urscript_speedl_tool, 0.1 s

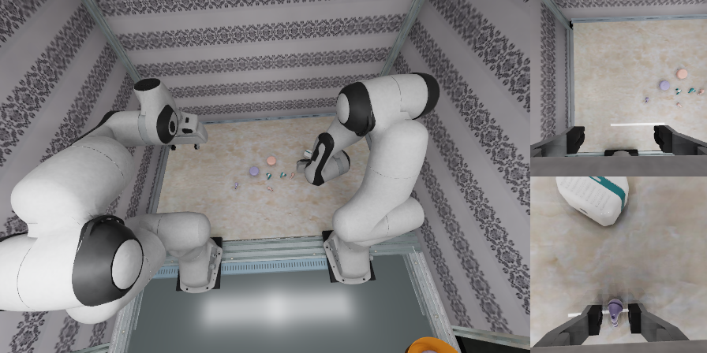R 212 961 553, 0 100 0, 100 0 -1, 27. L -336 654 508, -1 100 2, 100 1 3, 78. Camera 981, -4 87 49, 100 5 0

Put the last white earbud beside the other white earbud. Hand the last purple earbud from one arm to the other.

speedl(in_tool([-0.008, 0.003, -0.021, 0.00, 0.00, 0.00]), a=5) # right
rq_move(164) # right
speedl(in_tool([-0.002, 0.038, 0.069, 0.01, 0.00, 0.07]), a=5) # left
rq_move(0) # left
